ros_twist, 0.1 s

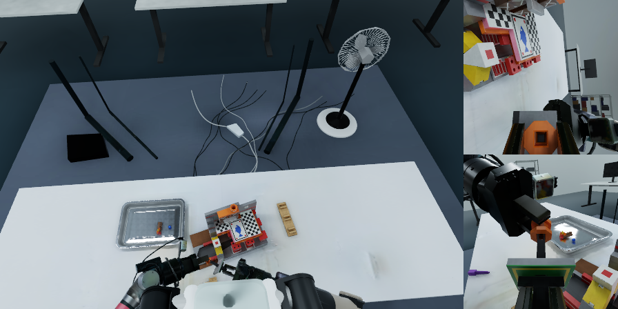R 176 10 177, 40 91 -11, 91 -41 -9, 14. L 217 100 210, 34 -87 -35, -8 -40 91, 28. Camera -96 -14 1426, 57 -3 -82, -8 -100 -2

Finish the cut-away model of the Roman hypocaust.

right_twist: {linear: {x: 0.000, y: 0.000, z: 0.000}, angular: {x: 0.00, y: 0.00, z: 0.00}}
right_gripper: {position: 0.000}
left_twist: {linear: {x: -0.014, y: -0.028, z: -0.014}, angular: {x: 0.00, y: 0.00, z: 0.00}}
left_gripper: {position: 0.000}
